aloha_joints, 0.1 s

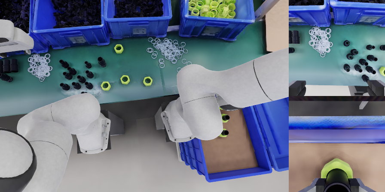R joints -85 36 1 -163 4 198 -44, 23 -523 -52, -1 1 -100, 1 -100 -1, 28. L joints 15 -37 19 -157 14 120 67, 279 424 303, 0 0 -100, 2 -100 0, 78. Camera -81 -36 865, 22 -3 -97, -12 -99 0
[0.264, -0.654, 0.338, -2.743, 0.239, 2.103, 1.173, 1.00, -1.488, 0.632, 0.018, -2.839, 0.072, 3.462, -0.762, 0.36]

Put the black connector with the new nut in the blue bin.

[0.264, -0.654, 0.338, -2.743, 0.239, 2.103, 1.173, 1.00, -1.521, 0.644, 0.033, -2.834, 0.052, 3.480, -0.762, 0.24]
